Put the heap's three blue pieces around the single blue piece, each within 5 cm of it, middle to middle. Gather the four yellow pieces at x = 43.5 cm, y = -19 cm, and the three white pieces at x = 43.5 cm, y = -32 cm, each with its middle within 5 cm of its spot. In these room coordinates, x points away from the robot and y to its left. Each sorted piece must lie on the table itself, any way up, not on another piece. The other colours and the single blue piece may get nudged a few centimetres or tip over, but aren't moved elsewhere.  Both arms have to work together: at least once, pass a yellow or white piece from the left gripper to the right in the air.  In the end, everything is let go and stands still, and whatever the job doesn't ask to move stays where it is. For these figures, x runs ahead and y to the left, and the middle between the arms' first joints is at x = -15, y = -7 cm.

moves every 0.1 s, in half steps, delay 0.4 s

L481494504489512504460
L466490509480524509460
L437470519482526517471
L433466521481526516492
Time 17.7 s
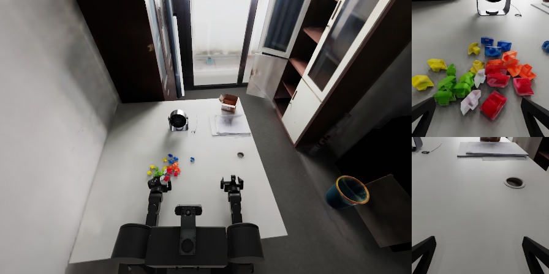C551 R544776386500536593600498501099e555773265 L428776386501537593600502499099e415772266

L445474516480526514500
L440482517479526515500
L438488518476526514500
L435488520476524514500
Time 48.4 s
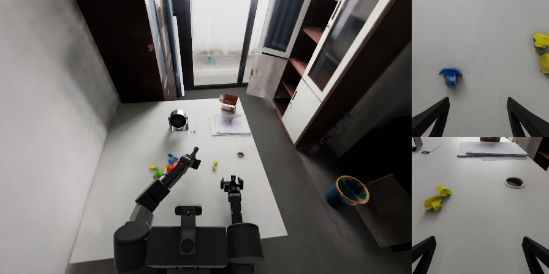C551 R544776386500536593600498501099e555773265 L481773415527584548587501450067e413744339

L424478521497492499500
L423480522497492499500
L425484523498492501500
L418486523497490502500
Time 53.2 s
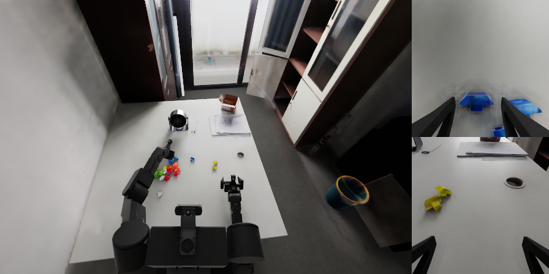C551 R544776386500536593600498501099e555773265 L435786437518589542594498465053e399729344

L497504499
L497504499
L497504499
L497504499
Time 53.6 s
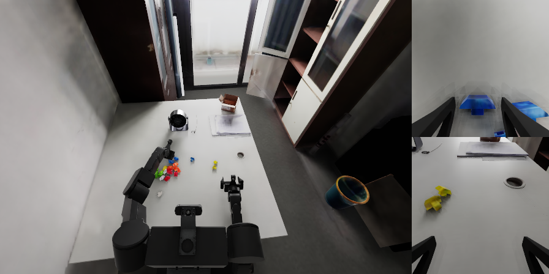C551 R544776386500536593600498501099e555773265 L434787438517589542594498465053e400729345

hold
hold
hold
hold
L500502500500500500478
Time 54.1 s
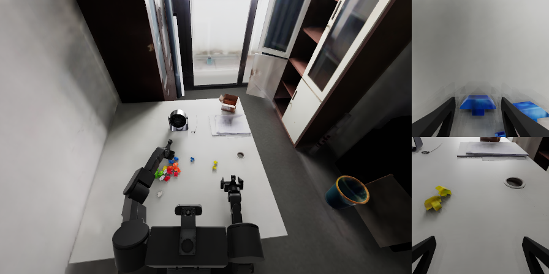C551 R544776386500536593600498501099e555773265 L434787438517589542594499465053e400729345

L500500500500500500478
L500500500500500500488
L500500500500500500494
L499500498500500500494
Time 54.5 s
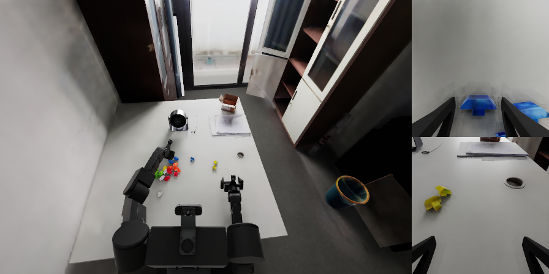C551 R544776386500536593600498501099e555773265 L434787438516589543594500465048e401729345

L500500500500500500494
L499484505500500500504
L500468512
L496432500
L491404484
L494424490510502497500
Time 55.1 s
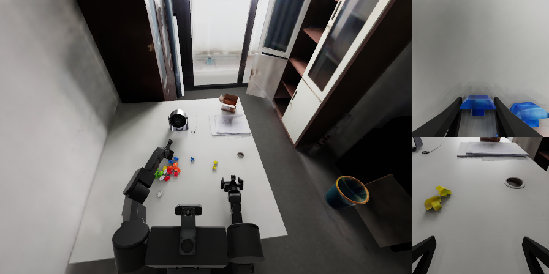C551 R544776386500536593600498501099e555773265 L434787438516589542594500465037e400729345

L485468495506500499500
L493506492
L496506493
L495504496
